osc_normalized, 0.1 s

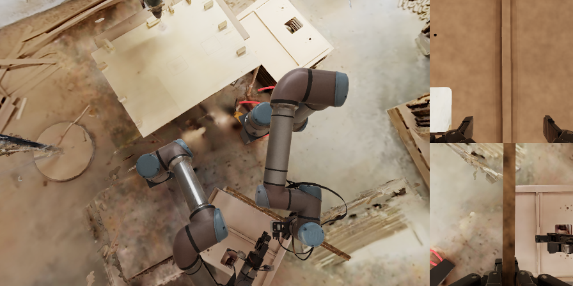R -481 -163 714, 0 0 -100, -59 81 0, 13. L -535 -84 545, 59 -80 3, -1 2 100, 88. Camera -201 51 1894, 14 -6 -99, -42 -91 0

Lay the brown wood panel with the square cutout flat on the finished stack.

[0.000, 0.000, 0.000, 0.000, 0.000, 0.000, 1.00, 0.003, -0.006, 0.001, 0.000, 0.000, 0.000, -0.90]
